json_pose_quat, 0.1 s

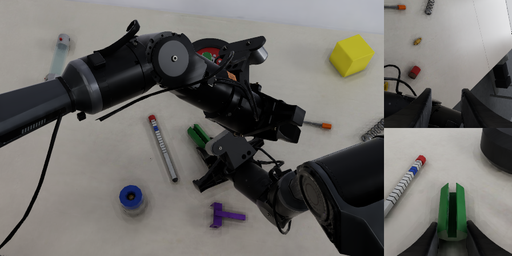R 359 -46 11, 58 64 -50, 73 -69 -2, 27. L 291 -153 234, 7 -74 -66, -35 -64 68, 29. Camera 10 -61 722, 48 7 -87, 14 -99 0
{"right": {"position": [0.359, -0.046, 0.011], "rotation": [0.206, -0.799, -0.338, -0.453], "gripper": 0.027}, "left": {"position": [0.291, -0.153, 0.234], "rotation": [0.396, 0.900, -0.147, 0.105], "gripper": 0.029}}

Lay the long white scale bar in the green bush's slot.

{"right": {"position": [0.361, -0.047, 0.011], "rotation": [0.205, -0.799, -0.337, -0.453], "gripper": 0.000}, "left": {"gripper": 0.028}}
